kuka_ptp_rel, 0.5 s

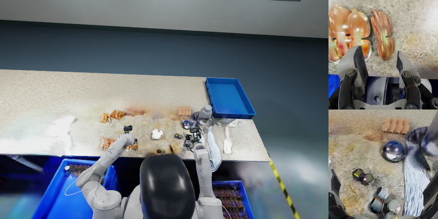R joints -81 -71 89 -118 -71 1 53, 556 -234 386, 95 16 -27, 17 -99 0, 126. L joints 53 -48 -53 -106 45 44 -88, 490 256 300, 43 2 -90, 13 -99 5, 46. Camera -54 5 1363, 65 -1 -76, 2 -100 3

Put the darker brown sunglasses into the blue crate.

L: PTP_REL {A1 -8.54, A2 -2.85, A3 10.78, A4 9.82, A5 -4.13, A6 6.27, A7 -0.07}
L: GRIP(45.8)
